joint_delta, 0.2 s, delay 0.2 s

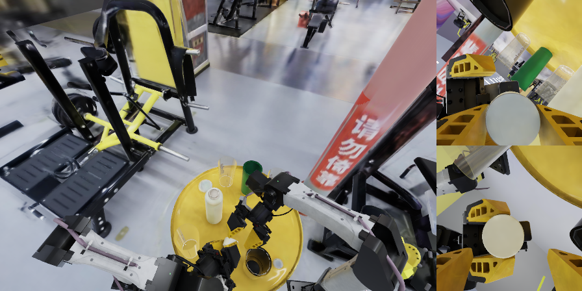R joints 44 93 74 -72 -58 36, 104 -13 214, -60 60 -52, -14 -73 -67, 73. L joints -100 63 33 -8 -56 102, 89 15 200, 74 -58 -34, 25 71 -66, 43. Camera -84 46 844, 68 5 -73, 8 -100 1

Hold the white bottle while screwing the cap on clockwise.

R420500510539512329501 L503504512483493458489
